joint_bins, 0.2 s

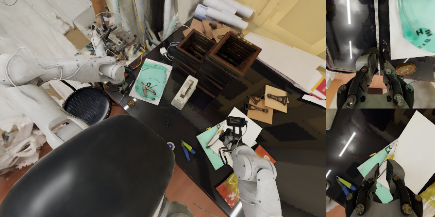R joints 11 -9 12 -123 4 13 68, 422 -261 128, 51 29 -81, 50 -87 0, 14. L joints 109 25 -103 -119 -37 36 -56, 317 351 13, 0 -1 -100, 16 -99 1, 3. Camera 179 -47 786, 23 16 -96, 59 -81 1

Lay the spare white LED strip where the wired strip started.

128 128 128 128 128 128 128 34 129 129 127 128 128 128 127 33
